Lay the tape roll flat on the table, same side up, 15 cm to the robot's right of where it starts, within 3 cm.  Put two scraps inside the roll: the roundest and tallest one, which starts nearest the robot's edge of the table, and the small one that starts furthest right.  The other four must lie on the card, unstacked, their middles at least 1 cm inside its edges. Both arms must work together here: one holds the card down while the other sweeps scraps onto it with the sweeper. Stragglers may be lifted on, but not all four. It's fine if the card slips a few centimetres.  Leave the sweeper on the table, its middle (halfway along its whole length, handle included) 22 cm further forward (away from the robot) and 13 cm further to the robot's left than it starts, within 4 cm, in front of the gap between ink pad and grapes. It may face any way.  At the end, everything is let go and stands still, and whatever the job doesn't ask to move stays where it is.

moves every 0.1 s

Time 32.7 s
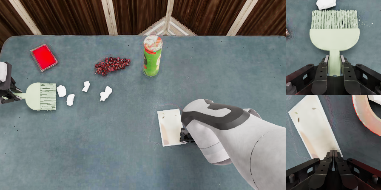C569 R538711284460591501587539470001e555556226 L374698327515599501515499401021e420564250

L533500510500505501490
L540499513500506501490
L539499514500507500490
L539499516500509500490
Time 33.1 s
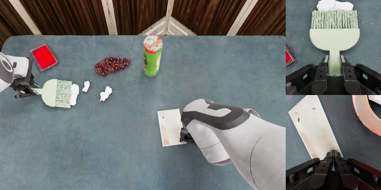C569 R538711284459591501587539470001e555556226 L392698333514599500503499400021e425563250

L539499516500510500490
L539499518500512501490
L539501518500514501490
L539501519500517500490
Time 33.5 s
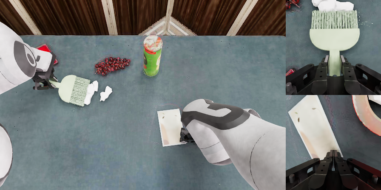C569 R538711284459591501587539470001e555556226 L407698340514599498486500401021e429564252

L538500518500519500490
L538499515500519500490
L541500511500518500490
L543501504499516500490
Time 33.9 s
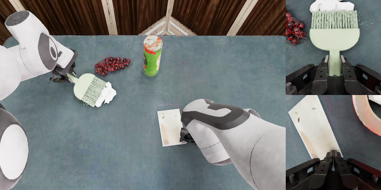C569 R538711284459591501587539470001e555556226 L427698346513599493456500410021e434566255

L542501500500514501490
L541499493500511501490
L541499488500508501490
L539499481500505500490
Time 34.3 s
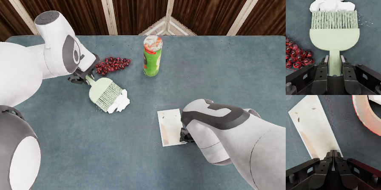C569 R538711284459591501587539470001e555556226 L446698343511599491442499418021e438565254

L538499480501503500490
L535500476
L533499475501498501490
L529499475500496501490
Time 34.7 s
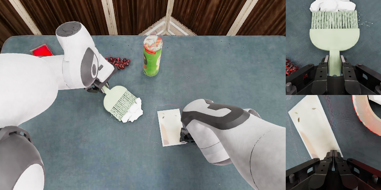C569 R538711284459591501587539470001e555556226 L461698333511599491442499419021e442561248

L525499477500496500490
L521499479501495500490
L518499480501494500490
L515499482501494500490
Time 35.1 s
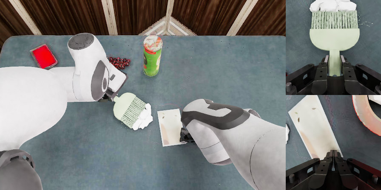C569 R538711284459591501587539471001e555556226 L470698325512599492448499414021e444559243

L512498486500495500490
L505499493
L502499497
hold
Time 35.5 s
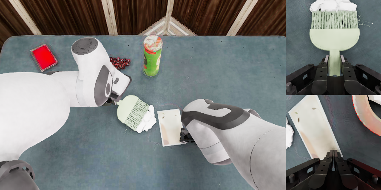C569 R538711284459591501587539471001e555556226 L472697322512599492451499413021e445558241

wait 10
L505500494501497500490
L510499487501495500490
L515499480500492500490
L516499479500490500490
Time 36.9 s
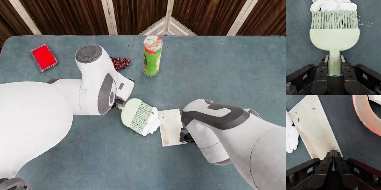C569 R538711284459591501587539471001e555556226 L476697316512599494460499408021e446556237

L516500480500489500490
L517500479500489500490
L522500477500490499490
L526501477500490499490
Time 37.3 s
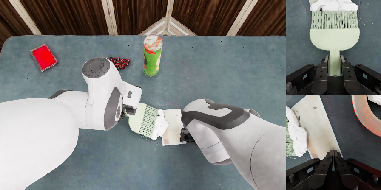C569 R538711284459591501587539470001e555556226 L483697308513599496476500403021e447554232

L523501481500490500490
L518500486500491500490
L519499490500494500490
L518500492500496500490
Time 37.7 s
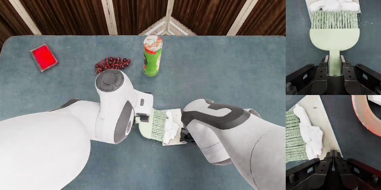C569 R538711284459591501587539470001e555556226 L492697302514599498487500401021e448553229

L509500497
hold
L490498502
L482495503
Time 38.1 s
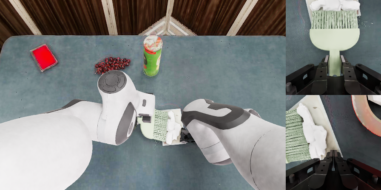C569 R538711284459591501587539470001e555556226 L491696302514599498488500401021e448553228

L472488502
L470482501
L475483500
L481488499
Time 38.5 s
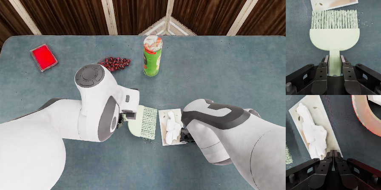C569 R538711284459591501587539470001e555556226 L480690303514599498488500401021e443551222

L492496499
L498499499
hold
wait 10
R500496500 L490501505500499498490
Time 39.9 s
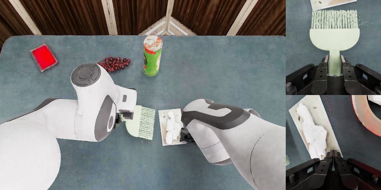C569 R538711284460591501587539471001e555555225 L478689303514599498488499401021e442550221

R500490500 L481503511500497497490
R500477500 L462506520500495494490
R501466499 L452507526501494492490
R507458499499500501540 L444508530501494490490
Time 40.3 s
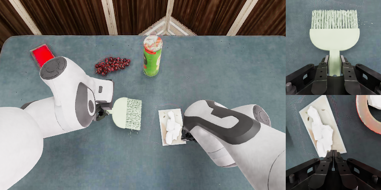C569 R538703285460592501587539471001e557552218 L465691310521598499495501400021e440551225

R513456499499500500540 L443508531500494490490
R518456501499500500540 L445508532500493490490
R518457501499500500540 L444508532501493490490
R514467500499500500540 L444508531501493490490
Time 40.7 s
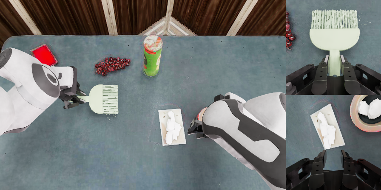C569 R545684286459591500587539471035e562549199 L437695324536593504508501400021e434556239

R511475500500500500540 L444508532501493490490
R504489499500500500540 L444508533500494490490
R501496499499500500537 L444508532500494490490
R500500499499500500528 L455514526501495492490
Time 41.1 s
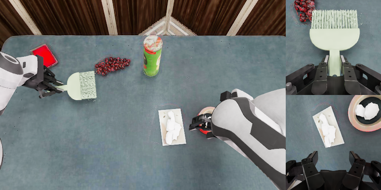C569 R547679286459591500587539471065e563548194 L415698335547588507517499401021e426564251

R501499499500500500520 L467520520501496494490
R501499500500500500512 L488526510500498497490
L498526505
L502518501
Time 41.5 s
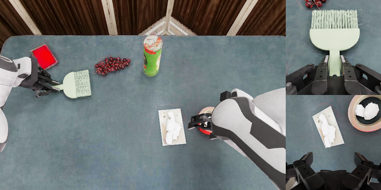C569 R547679286459591500587539470085e563548194 L407708340551585509520499402021e420573261

L500512501
L498505501
L498503501
L499501501501499500521
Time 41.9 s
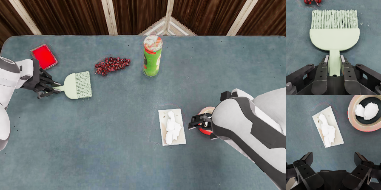C569 R547679286459591500587539471085e563548194 L407711340551585509520499402021e420574262

L500501501501499500521
L500501500500500500521
L499501499500500500514
L499500500500500500506
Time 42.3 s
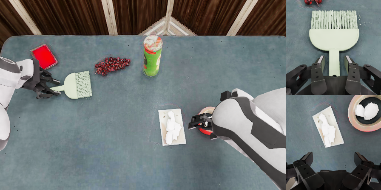C569 R547679286459591500587539471085e563548194 L407711341551585510520499402042e420574262

hold
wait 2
L498492499
L497484499
L494467498500500500540
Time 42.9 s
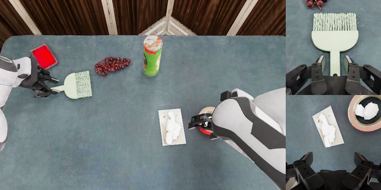C569 R547679286459591500587539471085e563548194 L407708341551585510520499402042e420573261

L493458497500500500540
L489456496500500500540
L487459495499500500533
L489472495499500500524
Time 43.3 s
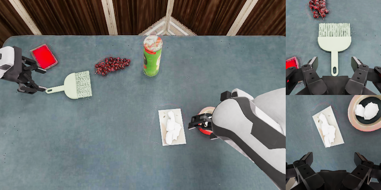C569 R547679286459591500587539470085e563548194 L401689340551585510520499402073e421565252

L493480497500500500516
L498493499500500500508
hold
hold
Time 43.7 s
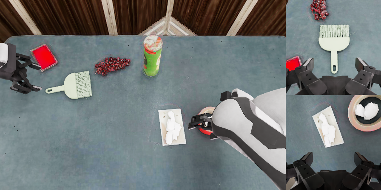C569 R547679286459591500587539470085e563548194 L400685339551585510520499402085e421564250

hold
hold
hold
hold
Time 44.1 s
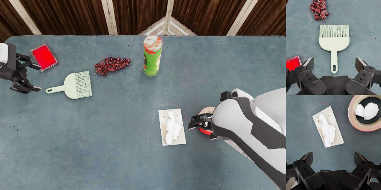C569 R547679286459591500587539470085e563548194 L400685339551585510520499402085e421564250

hold
hold
hold
hold
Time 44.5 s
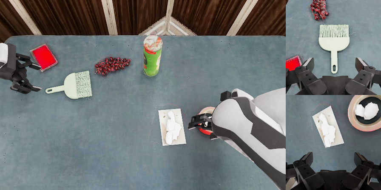C569 R547679286459591500587539470085e563548194 L400685339551585510520499402085e421564250

hold
hold
hold
hold
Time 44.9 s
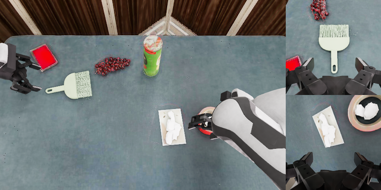C569 R547679286459591500587539470085e563548194 L400685339551585510520499402085e421564250

done
